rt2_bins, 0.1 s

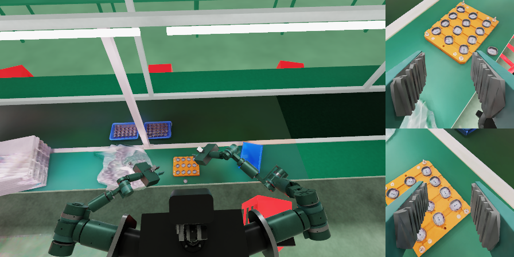R 536 -46 157, 45 53 -71, 76 -65 -1, 38. L 426 193 157, 46 -57 -68, -78 -62 0, 40. Camera -137 1 1440, 56 -2 -82, -5 -100 -1

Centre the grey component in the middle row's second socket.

0 113 118 133 130 125 127 140 128 128 128 128 128 128 131
